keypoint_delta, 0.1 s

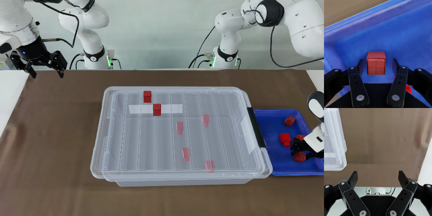R -370 532 519, -1 100 8, -100 -1 -4, 88. L 620 855 388, 0 100 2, -95 -1 33, 57. Camera 886, 2 80 59, 100 -3 0

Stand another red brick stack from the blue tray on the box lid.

L499513498506502495497500498
